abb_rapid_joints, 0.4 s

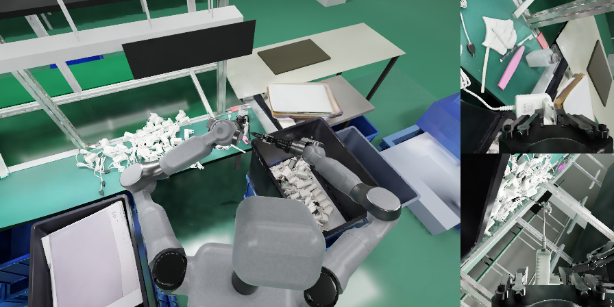R joints -148 -45 97 76 -46 15 44, 634 -7 244, 32 95 0, -59 20 78, 47. L joints 156 57 -148 -98 -156 -41 -73, 649 33 288, 73 -24 -64, 61 -20 77, 15. Camera -93 48 1134, 56 3 -83, 10 -99 3
T_ROB_R: MoveAbsJ [-148.0,-44.7,97.3,75.7,-46.0,15.3,44.0], vmax, fine, tool0;
T_ROB_R: g_MoveTo 47.4;
T_ROB_L: MoveAbsJ [156.1,57.1,-148.2,-98.4,-155.9,-40.6,-73.4], vmax, fine, tool0;
T_ROB_L: g_MoveTo 15.1;

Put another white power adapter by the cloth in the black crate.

T_ROB_R: MoveAbsJ [-149.1,-50.2,98.4,73.2,-43.3,14.9,41.5], vmax, fine, tool0;
T_ROB_R: g_MoveTo 46.9;
T_ROB_L: g_MoveTo 0.0;
